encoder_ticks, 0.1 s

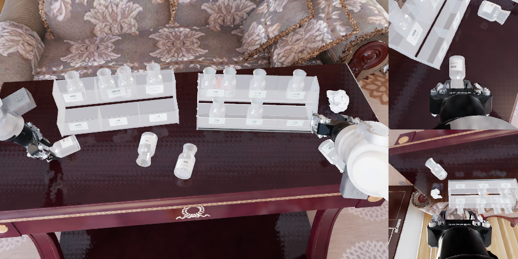R joints 63 12 -87 119 -54 26 -52, 582 -337 201, 85 -8 -53, 10 100 0, 53. L joints 124 42 -67 -72 -63 24 47, 621 349 20, 29 -23 -93, -85 -50 -14, 34. Camera -3 -11 838, 65 -2 -76, -2 -100 1
2766,2181,1057,3405,1430,2349,1458,53,3459,2528,1281,1230,1330,2318,2580,34

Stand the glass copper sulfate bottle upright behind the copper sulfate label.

2766,2181,1057,3405,1430,2349,1458,54,3458,2526,1281,1227,1332,2319,2579,0
